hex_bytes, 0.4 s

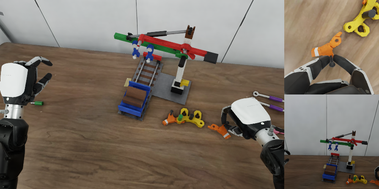R 275 706 258, -7 100 7, -38 -9 92, 5, tips -6 144 174, -3 168 169, -12 129 110, -34 125 105, -51 127 109. L -302 587 402, 53 59 61, 16 -78 61, 22, tips 52 134 169, 48 178 163, 41 132 105, 62 128 97, 78 128 96. Camera 759, -1 88 47, 100 1 0

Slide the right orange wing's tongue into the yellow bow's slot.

7BD80D8678097EF811FFF800800800800800800800800800800800800800800800800800800800800800BB1800800800800800800800800800800800800800800800
